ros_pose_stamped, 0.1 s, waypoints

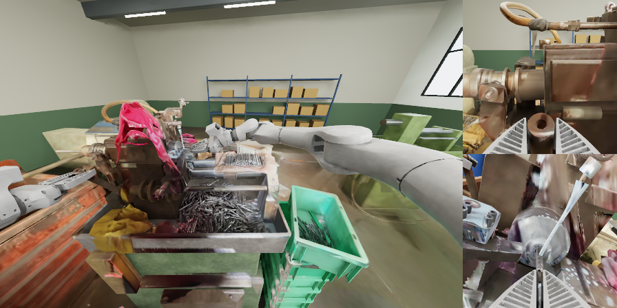R 684 239 71, 17 91 -38, 91 1 41, 4. L 461 577 77, 99 0 -15, 0 -100 -1, 29. Base. Camera 57 24 359, 89 1 -45, 1 -100 0
right_pose: {position: {x: 0.6841, y: 0.2389, z: 0.0711}, orientation: {x: -0.499, y: -0.664, z: -0.499, w: 0.250}}
right_gripper: {position: 0.0038}
left_pose: {position: {x: 0.4606, y: 0.5767, z: 0.0768}, orientation: {x: -0.759, y: 0.001, z: -0.651, w: 0.003}}
left_gripper: {position: 0.0294}
base: {forward: 0.0000, left: 0.0000, turn_left: 0.000}

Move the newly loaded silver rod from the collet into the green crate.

right_pose: {position: {x: 0.6841, y: 0.2333, z: 0.0715}, orientation: {x: -0.498, y: -0.661, z: -0.504, w: 0.247}}
right_gripper: {position: 0.0000}
left_pose: {position: {x: 0.4607, y: 0.5767, z: 0.0768}, orientation: {x: -0.760, y: 0.001, z: -0.650, w: 0.002}}
left_gripper: {position: 0.0000}
base: {forward: 0.0000, left: 0.0000, turn_left: 0.001}
